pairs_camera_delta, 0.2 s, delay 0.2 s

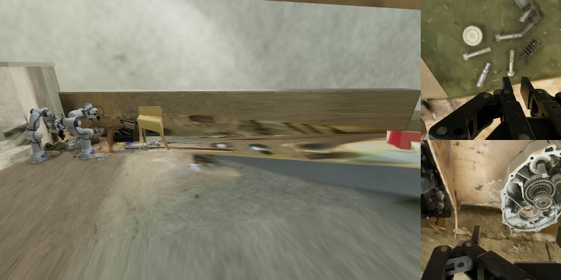R -1760 -295 2992, -9 62 78, -98 7 -16, 88. L -2432 -11 3208, 0 93 36, -96 -10 26, 17. Camera 1229, 0 -93 -36

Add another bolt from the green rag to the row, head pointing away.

L: position x=+1 y=+1 z=-5 rotation rx=-0.2 ry=-0.1 rz=-0.1 grip=+1
